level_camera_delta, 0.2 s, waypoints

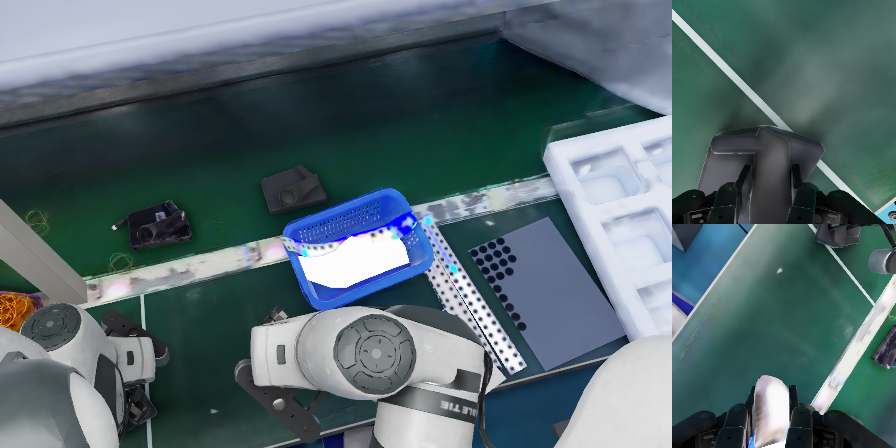R -57 818 228, -27 92 27, -73 -38 57, 28. L -360 1013 178, -6 99 -9, 85 0 -53, 37. Camera 1045, 0 89 46, 100 0 0

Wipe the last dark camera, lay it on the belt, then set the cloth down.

R500500500500500500473 L500500500500500500463
